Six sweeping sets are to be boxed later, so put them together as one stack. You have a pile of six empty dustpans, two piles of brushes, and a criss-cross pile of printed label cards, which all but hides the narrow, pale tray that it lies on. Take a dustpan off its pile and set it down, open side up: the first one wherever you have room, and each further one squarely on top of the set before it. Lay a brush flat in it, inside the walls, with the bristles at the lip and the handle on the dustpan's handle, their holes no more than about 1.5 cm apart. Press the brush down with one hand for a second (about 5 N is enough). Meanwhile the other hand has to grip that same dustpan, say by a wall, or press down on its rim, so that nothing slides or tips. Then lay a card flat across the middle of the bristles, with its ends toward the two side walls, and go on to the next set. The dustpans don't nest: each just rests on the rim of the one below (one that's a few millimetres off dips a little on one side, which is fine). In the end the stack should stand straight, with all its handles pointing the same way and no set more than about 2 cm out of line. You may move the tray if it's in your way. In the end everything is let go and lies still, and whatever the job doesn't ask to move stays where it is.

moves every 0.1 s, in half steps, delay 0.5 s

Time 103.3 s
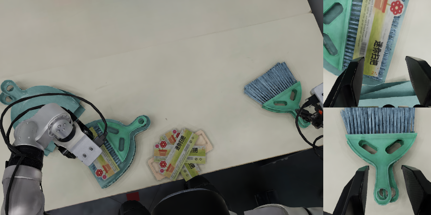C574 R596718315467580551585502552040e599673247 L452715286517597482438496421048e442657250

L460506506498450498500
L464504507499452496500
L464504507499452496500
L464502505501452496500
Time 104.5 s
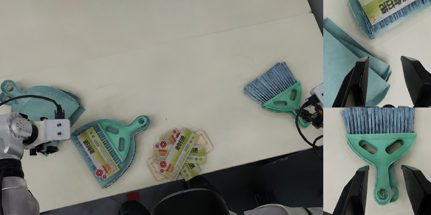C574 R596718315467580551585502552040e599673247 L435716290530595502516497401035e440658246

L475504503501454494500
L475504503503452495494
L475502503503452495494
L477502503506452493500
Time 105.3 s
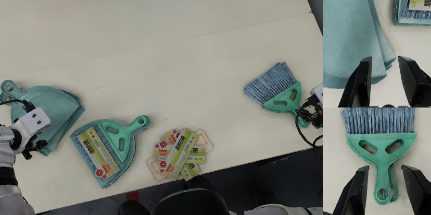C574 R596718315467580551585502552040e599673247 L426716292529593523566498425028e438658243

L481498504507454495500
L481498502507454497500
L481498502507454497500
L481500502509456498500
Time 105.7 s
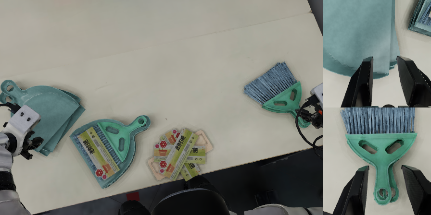C574 R596718315467580551585502552040e599673247 L423716293524591534584499445028e438657240

L483500502509456498500
L484498501508456500500
L484500499508454500500
L484500497508454500500
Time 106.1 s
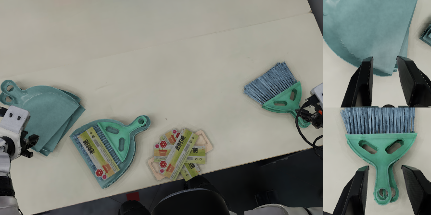C574 R596718315467580551585502552040e599673247 L420715294515588544595499470028e437656238

L486500499508456500500
L486498497508456500500
L486498497510456502500
L486498497510456502500
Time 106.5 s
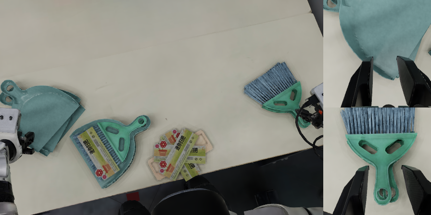C574 R596718315467580551585502552040e599673247 L417714295501585552600500497028e437656235

L488496499509456504500e489546475
L489486504513456505500
L491454525523458509500
L486430536532456513500
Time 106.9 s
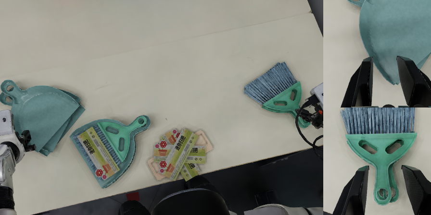C574 R596718315467580551585502552040e599673247 L414714294486582555597500524028e436657232

L476430526530452515500
L472436514523460515500
L477456503514466513500
L484474497506480510500
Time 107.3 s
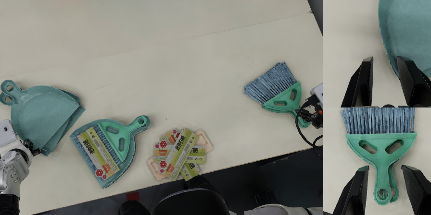C574 R596718315467580551585502552040e599673247 L414721291472584547588502548028e435666229

L492484498505492505500
L492486498503498507500
L496492499
L496492499
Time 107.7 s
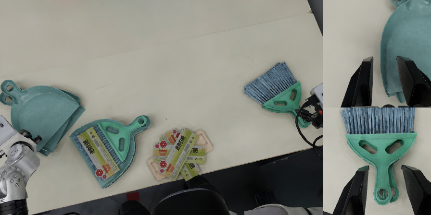C574 R596718315467580551585502552040e599673247 L411715294456576548573499568028e436678228

L496492499
L497494497
L495496497
L496496499
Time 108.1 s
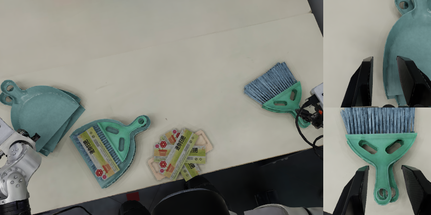C574 R596718315467580551585502552040e599673247 L411714294454575547570499571028e436680228

L498496500
L500498500
hold
hold
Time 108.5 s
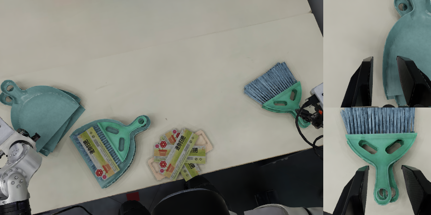C574 R596718315467580551585502552040e599673247 L411713294453574547570499571028e436680228

hold
R498512500 L499526504500504498500
R496526499498500498500 L499552506500510498500
R496540499 L497562503498508500500
R498544500 L498558500e514542503
R500540498 L498542500e513540505
R502534498 L497534495
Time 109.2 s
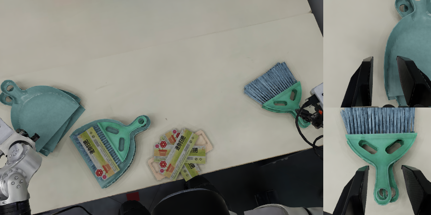C574 R596719315467580551585502552040e599674247 L411713294453574548571499571028e436681228

R500524498 L491516494
R500516500 L498516498
R500508500 L500510500
R500504500 L502510498
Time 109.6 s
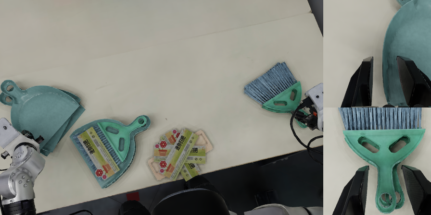C574 R595725315468580551585501552040e598676247 L412723295456575550574498568028e437685228

R500502500500500500469 L502508498498500500472
R500502500500500500469 L502508498498500500472
R500502500500500500481 L504508499498500500485
R500502500500500500485 L504508501
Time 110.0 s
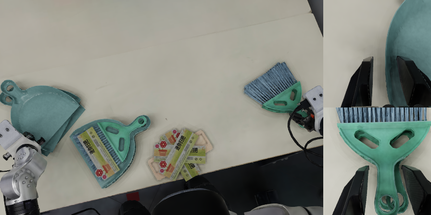C574 R595728315468580550585501552040e598678248 L410725294454574550573500568028e439688228

R500502500500500500485 L504508499
R500502500500500500486 L504506499
L502504498
R500500498 L502504498
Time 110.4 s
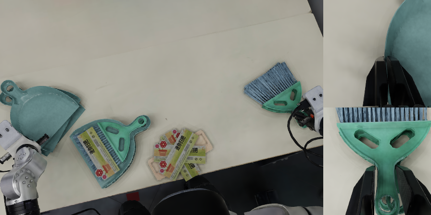C574 R595728315468580550585501552025e598678248 L410725294454574550573500568003e439688228

R500466498 L502470498
R500432498 L503436497
R497436503 L502440498e496492507
R489458512505498503490 L503458507506502499498e501502506
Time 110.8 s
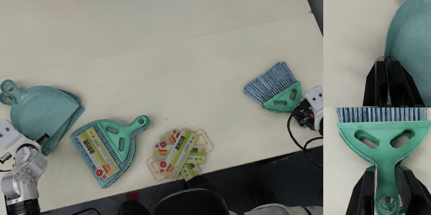C574 R595728315468580551585501552025e598677248 L410725294454573550573500568003e439687228

R490484508 L501484504
R493490505 L491484502
R493490505 L495488503
R495492503 L497488503
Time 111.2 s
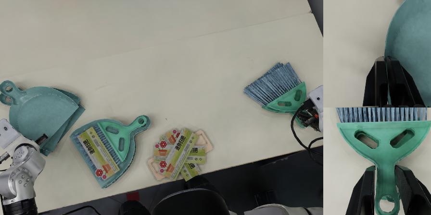C574 R597722314470582549586500552025e599675247 L410719293453575547573502568003e438686229

R497494503 L497490503
R500496502 L498492502
L498496502
hold
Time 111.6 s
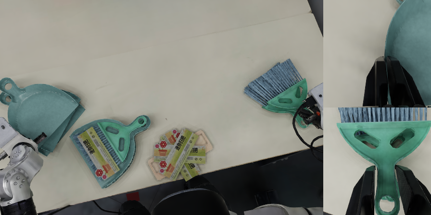C574 R596720314469581550585500552025e599673247 L411719294455575548574500568003e438687230

hold
hold
L509500504500512500498
L521500507500524500498
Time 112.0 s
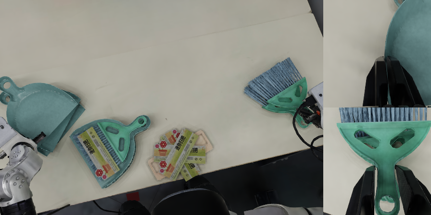C574 R596720314469581550585500552025e599673247 L411717294455574549574500568003e438686229

L531500507498536500498
L538504506498542500498
L540504506496546499498e496492489
L542506505496546499498e498492491
L540504505496546499498
